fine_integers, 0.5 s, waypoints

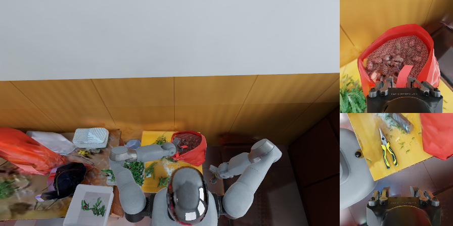R 273 -259 118, 8 15 -98, 90 -43 0, 48. L 519 -18 209, 44 -32 -84, -61 -79 -2, 34. Camera -115 40 1658, 56 2 -83, -1 -100 -3
27316,-25867,11805,-25717,-16283,-2268,4830,51874,-1787,20902,27074,-9305,8042,3402

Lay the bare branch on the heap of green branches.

27312,-25876,11788,-25707,-16297,-2258,4800,42483,4742,18734,27530,-10130,6723,3434
